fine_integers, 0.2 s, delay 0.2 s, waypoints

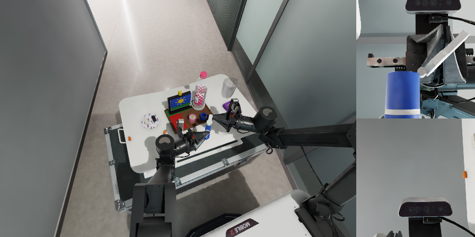R 429 -58 183, 59 81 -1, -1 -1 -100, 0. L 380 -6 150, 8 -100 0, 0 0 100, 22. Camera 142 209 709, 52 -20 -83, -37 -93 0
42867,-5834,18251,-15252,5025,-4925,0,37951,-643,15036,15680,610,576,2170

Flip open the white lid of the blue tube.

40655,-7445,17198,-15410,3834,-3971,3600,37970,-642,15201,15688,607,647,0
